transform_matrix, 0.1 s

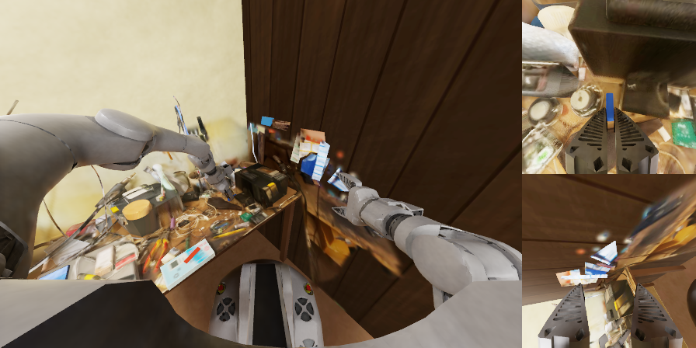R 187 -253 257, 94 0 -35, -35 1 -94, 119. L 442 204 17, 29 -22 -93, -62 -79 0, 17. Base. Camera -236 25 573, 87 0 -50, 0 -100 0
right matrix: -0.005 -0.346 0.938 0.187 -1.000 0.014 0.000 -0.253 -0.013 -0.938 -0.346 0.257; gripper: 0.119
left matrix: 0.730 -0.617 0.293 0.442 -0.575 -0.787 -0.224 0.204 0.369 -0.005 -0.929 0.017; gripper: 0.017
base: 0.000 0.000 0.000

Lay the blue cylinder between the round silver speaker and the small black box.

left matrix: 0.729 -0.619 0.292 0.441 -0.576 -0.786 -0.225 0.203 0.369 -0.004 -0.929 0.017; gripper: 0.011
